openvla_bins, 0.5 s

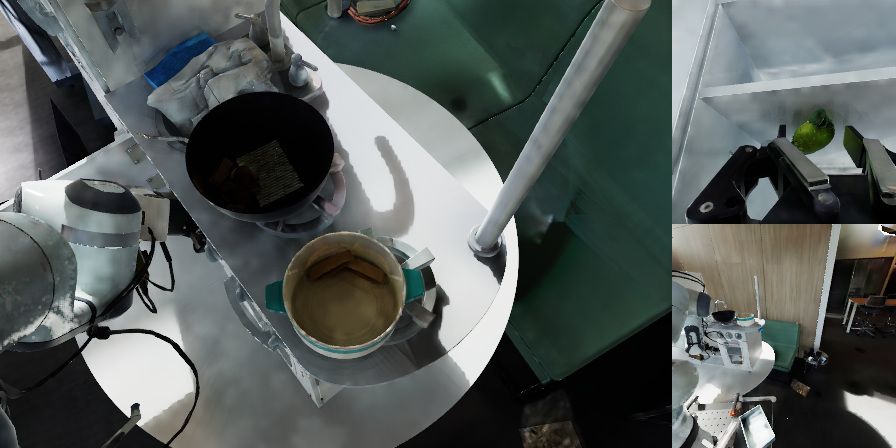R -190 -13 925, 67 2 74, -44 -80 41, 58. Camera 805, -1 -45 -89

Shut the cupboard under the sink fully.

128 128 128 128 128 128 167
